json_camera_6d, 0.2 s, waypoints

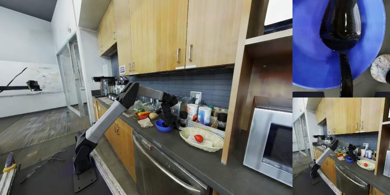R 202 222 644, 30 90 32, 86 -40 30, 17. Camera 397, -3 -98 -19
{"arm": {"position": [0.202, 0.222, 0.644], "rotation": [-0.402, -0.188, 0.896, 0.864, -0.402, 0.303], "gripper": 0.017}}

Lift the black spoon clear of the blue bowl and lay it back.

{"arm": {"position": [0.202, 0.222, 0.644], "rotation": [-0.407, -0.182, 0.895, 0.860, -0.405, 0.309], "gripper": 0.042}}
